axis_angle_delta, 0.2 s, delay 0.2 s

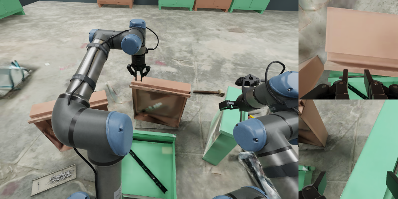R 371 -369 432, 48 -2 -88, -1 -100 2, 87. L 612 87 413, -1 0 -100, -9 -100 0, 26. Camera -77 26 927, 71 -1 -71, 2 -100 3

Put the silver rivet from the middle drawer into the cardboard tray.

right gripper: 8.7
left position: -5.1 20.4 1.7; rotation: 0.00 -0.01 1.00 25.8; gripper: 0.0
